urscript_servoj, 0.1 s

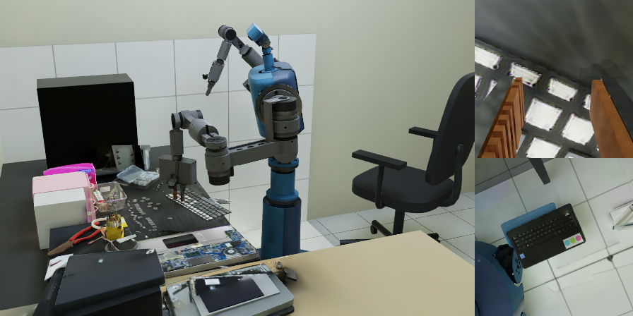R joints -123 8 115 -79 112 25, 324 -487 259, 36 7 -93, -6 -99 -9, 68. L joints -7 63 -95 -86 89 -132, 407 233 30, 0 0 -100, 90 -43 0, 23. Base. Camera 210 1979 819, -1 -94 -34, -100 1 0
servoj([-2.1387, 0.1475, 2.0101, -1.3722, 1.9596, 0.4348]) # right
rq_move(0) # right
servoj([-0.1292, 1.0915, -1.6602, -1.5045, 1.5459, -2.3041]) # left
rq_move(168) # left
set_base([0.000, 0.000, 0.0000])

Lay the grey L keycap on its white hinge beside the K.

servoj([-0.1317, 1.0945, -1.6216, -1.5071, 1.5452, -2.3797]) # left
rq_move(174) # left
set_base([0.000, 0.000, -0.0004])
